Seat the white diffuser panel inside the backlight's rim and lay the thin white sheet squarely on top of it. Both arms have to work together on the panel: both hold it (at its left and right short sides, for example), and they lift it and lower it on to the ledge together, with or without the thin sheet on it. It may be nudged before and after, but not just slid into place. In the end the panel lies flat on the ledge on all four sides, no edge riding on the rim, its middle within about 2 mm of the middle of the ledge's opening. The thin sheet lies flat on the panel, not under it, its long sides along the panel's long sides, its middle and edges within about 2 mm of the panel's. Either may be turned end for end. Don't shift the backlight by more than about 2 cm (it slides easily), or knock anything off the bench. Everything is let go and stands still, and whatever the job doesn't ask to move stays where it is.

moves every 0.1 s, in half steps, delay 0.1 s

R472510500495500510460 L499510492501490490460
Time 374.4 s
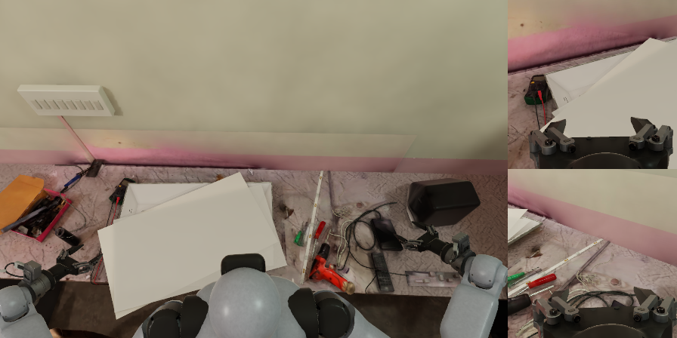C557 R633777365461558572587498549090e616754239 L348779346535559573591495460090e378753222

R444522502491500519460 L499518486501482480460
R450520503491500515460e503470488 L499518486501484482460e518490477
R450520503491500517472e507458488 L501516490501486482466e516482477
R438528498487500519484 L499528480497482478478
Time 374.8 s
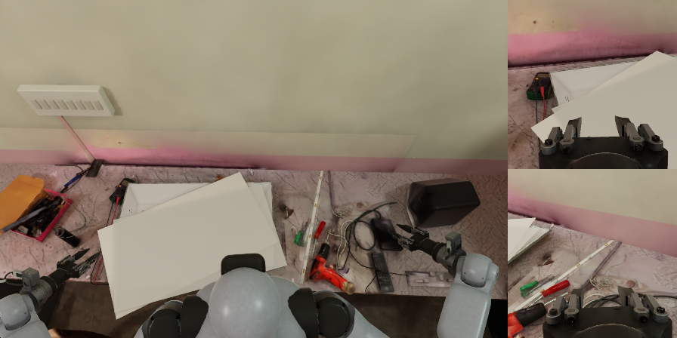C557 R623780366454556569587512548038e616751238 L347781344534553578594484470036e381754219

R450524499489498515494 L497524482499484482490
R448520501489498515500e508468501 L499520486501486482500
R440524502487500521500e512458503 L501520486504482476500e520490477
R450526497487498515500 L499518488503484480500e514476477
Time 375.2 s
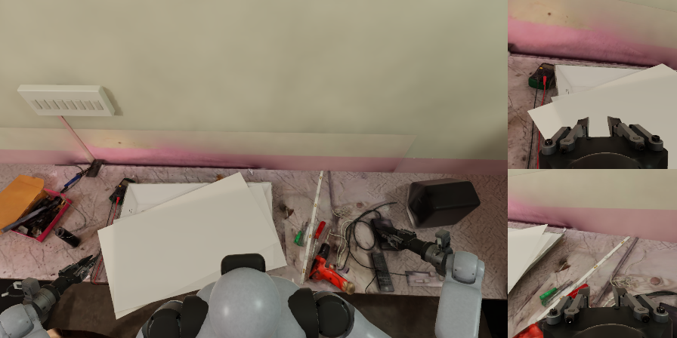C557 R612784367446555564584528546032e617747238 L346785342532546583593469482027e385755215

R452524499487498513500 L499528480497486482500
R438524502485500519500 L499526482499484478500
R448518501489498515500e513462511 L499520484501488482500
R450518501489498513500e517450515 L499516488503488480500e507476484
